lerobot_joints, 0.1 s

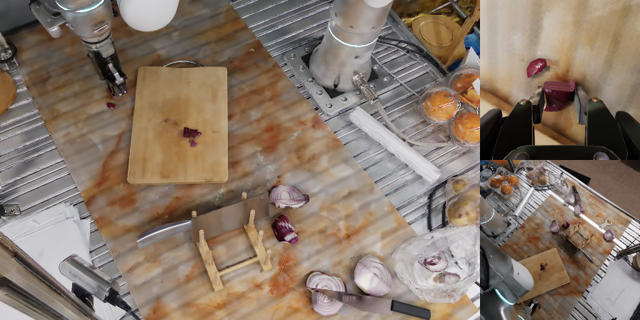R joints -10 -35 0 111 0 56 -21, 554 -199 21, 0 0 -100, 18 -98 0, 34. Camera 642 543 999, -25 -38 -89, -88 48 4
{"j1.pos": -9.6, "j2.pos": -34.6, "j3.pos": 0.2, "j4.pos": 111.5, "j5.pos": 0.4, "j6.pos": 55.9, "j7.pos": -20.6, "grip.pos": 36}

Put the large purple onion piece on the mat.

{"j1.pos": -9.7, "j2.pos": -33.4, "j3.pos": 0.2, "j4.pos": 111.8, "j5.pos": 0.4, "j6.pos": 55.0, "j7.pos": -20.7, "grip.pos": 46}
